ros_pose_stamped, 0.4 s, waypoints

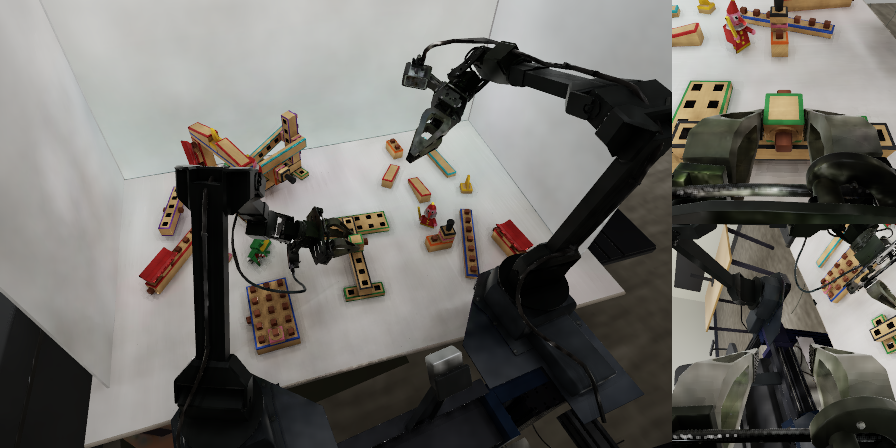R 245 -152 368, -34 81 -48, 47 -30 -83, 43. L 297 -60 86, -18 -86 -48, -98 20 1, 31. Camera -220 190 828, 60 -24 -76, -38 -92 -1
right_pose: {position: {x: 0.2450, y: -0.1518, z: 0.3678}, orientation: {x: -0.804, y: -0.301, z: 0.019, w: 0.512}}
right_gripper: {position: 0.0426}
left_pose: {position: {x: 0.2970, y: -0.0601, z: 0.0860}, orientation: {x: 0.545, y: -0.665, z: 0.318, w: 0.398}}
left_gripper: {position: 0.0309}

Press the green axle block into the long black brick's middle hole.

right_pose: {position: {x: 0.2450, y: -0.1519, z: 0.3678}, orientation: {x: -0.805, y: -0.300, z: 0.018, w: 0.512}}
left_pose: {position: {x: 0.2969, y: -0.0612, z: 0.0837}, orientation: {x: 0.544, y: -0.665, z: 0.320, w: 0.399}}
left_gripper: {position: 0.0000}
